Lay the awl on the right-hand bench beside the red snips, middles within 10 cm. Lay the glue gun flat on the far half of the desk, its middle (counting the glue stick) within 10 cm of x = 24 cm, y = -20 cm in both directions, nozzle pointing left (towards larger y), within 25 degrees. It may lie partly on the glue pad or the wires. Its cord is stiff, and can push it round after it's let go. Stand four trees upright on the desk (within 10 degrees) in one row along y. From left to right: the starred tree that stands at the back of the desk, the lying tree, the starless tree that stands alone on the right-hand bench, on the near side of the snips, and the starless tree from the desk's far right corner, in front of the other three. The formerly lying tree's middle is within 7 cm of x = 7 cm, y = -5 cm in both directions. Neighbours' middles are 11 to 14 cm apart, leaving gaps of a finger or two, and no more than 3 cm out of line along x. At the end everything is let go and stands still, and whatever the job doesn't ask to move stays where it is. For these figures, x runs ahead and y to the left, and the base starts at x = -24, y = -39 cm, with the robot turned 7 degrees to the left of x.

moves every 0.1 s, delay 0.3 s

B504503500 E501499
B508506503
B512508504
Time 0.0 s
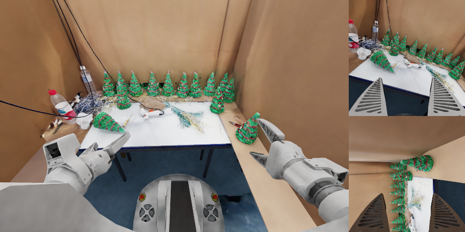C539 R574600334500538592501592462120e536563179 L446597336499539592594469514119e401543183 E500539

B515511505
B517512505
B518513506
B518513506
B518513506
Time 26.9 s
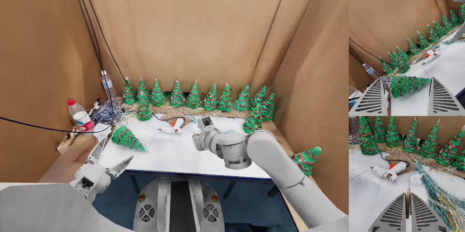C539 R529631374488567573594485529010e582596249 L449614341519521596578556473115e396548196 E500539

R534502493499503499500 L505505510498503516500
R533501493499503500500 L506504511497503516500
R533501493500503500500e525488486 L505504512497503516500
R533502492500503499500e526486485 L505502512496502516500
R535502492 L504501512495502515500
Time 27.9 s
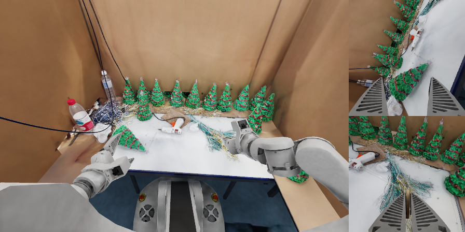C539 R565631369498568574597482519010e601587236 L452624349511542590534584457114e389553213 E500539

R533501491500503499500 L498491516493504514500
R532502491500503498500 L496487518494505513500
R535502492499503497500 L495486518493505513500e495492548
R536501493499503497500 L494487516493506512495e497492539
R535501493500503496500 L494486516493506511495
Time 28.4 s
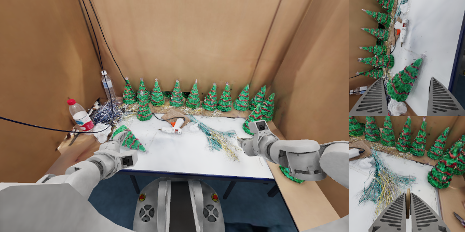C539 R582630366504568573597480513010e607581228 L452627351505558581511581442114e383554237 E500539

R535502492500504496500 L494489512492507511500
R536502492500504496500 L492487514493508511500e498486521
R536502492500503496500e508487487 L492489512493509511500e497485514
R535503492500503495500e508487487 L492495507492509511500
R530511493500503495500 L492495507492509510500
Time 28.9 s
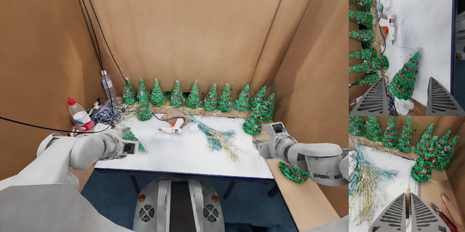C539 R600630362512567573596474508010e610576222 L449625354500571570488570429108e381547256 E500539

R524516495500502497500 L492496507494509509500
R515516496500501498500 L493496507496507507500
R507516497 L495499504496505505500
R501515498 L497499503496504503500
R500513499 L497499502497504503500
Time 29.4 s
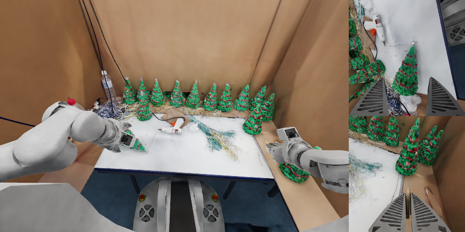C539 R615633360521566572594467503010e612572217 L445624355498580560466556424108e380540261 E500539

R500511500 L496499503498503503500
R500509500 L497500502498503502500
R500507501 L498500501498502501500
R499506501 L498500502499502501500
R499505502 L498500501499502501500
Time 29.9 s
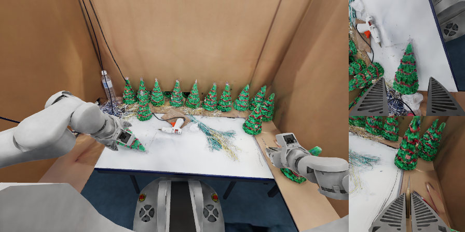C539 R616639359521566572594467503010e612572216 L443623356498583556458550424108e380537263 E500539

R499503502 L498500501
R499499502500500500517 L498502501498503502500
R499497502500500500517 L499503502497505504500
R499498501500500500512 L499501502498503503500
L499498504
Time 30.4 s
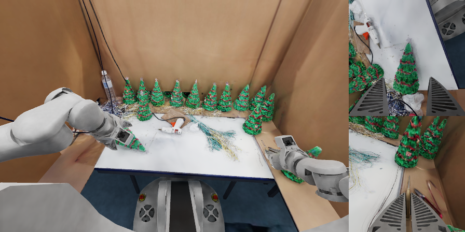C539 R616642359521566572594467503012e612572216 L443623356498584554455548425108e380535263 E500539

L498499502
L498500502
hold
hold
hold
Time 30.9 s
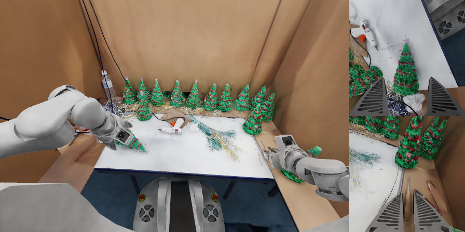C539 R616641359521566572594467503026e612572216 L443624356498585552451545425108e380535264 E500539

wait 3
R498493498
R495486496
R491480492
R488477490
R487474493500500501500
R488474497501501502500
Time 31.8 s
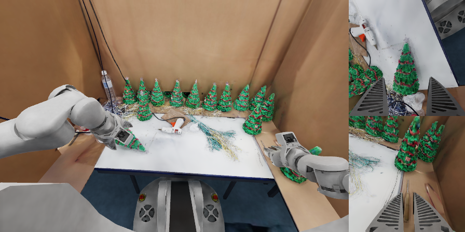C539 R615636359522565573594467502026e612572216 L442624356498585552451545425108e380535264 E500539

R493475508504502504518
R496476518507503506518
R499480526508504507526
R500483531509504508518
R501487533509504509525
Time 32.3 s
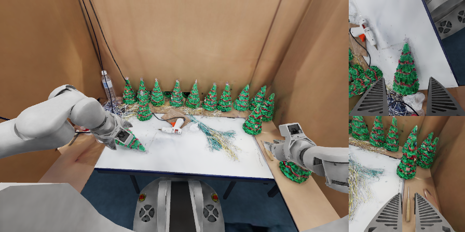C539 R611624359521564574595470499037e610574217 L442624356498585552451545425108e380535264 E500539

R500490531509504510517
R500494521506503506510
R500497517505502505518
R501497518505502505517
R501497518505502505509
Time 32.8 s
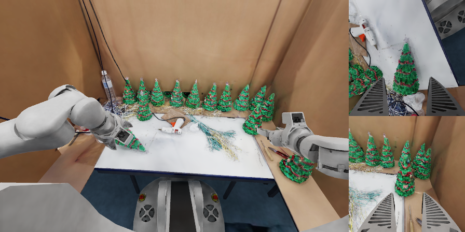C539 R611617372518556581598484490073e607579222 L442624356498585552451545425108e380535264 E500539

R500497515505502504500
R500499509503501502500
R500500507502501502511
R499500508502501502511
R498500508503500502506
